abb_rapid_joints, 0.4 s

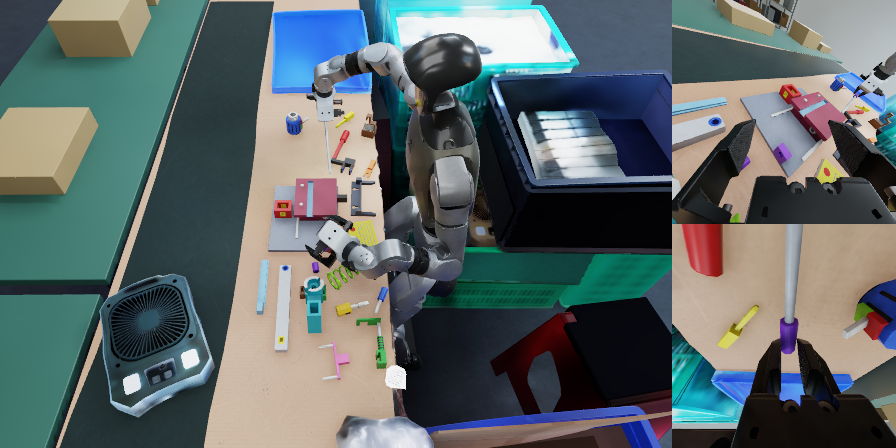R joints -62 -81 86 38 1 -12 55, 239 -416 42, 1 -26 -97, 100 3 1, 16. L joints -4 18 17 -32 -21 57 -50, 268 95 97, 62 -73 -30, -63 -68 38, 82. Camera 260 737 948, -3 -61 -79, -100 5 0
T_ROB_R: MoveAbsJ [-62.5,-81.2,85.9,38.1,0.8,-12.4,54.7], vmax, fine, tool0;
T_ROB_R: g_MoveTo 15.6;
T_ROB_L: MoveAbsJ [-3.9,18.1,16.9,-32.1,-21.2,57.1,-50.2], vmax, fine, tool0;
T_ROB_L: g_MoveTo 82.2;

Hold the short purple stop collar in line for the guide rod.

T_ROB_R: g_MoveTo 0.0;
T_ROB_L: MoveAbsJ [-10.5,35.0,14.2,-26.5,-20.5,56.5,-60.5], vmax, fine, tool0;
T_ROB_L: g_MoveTo 72.5;
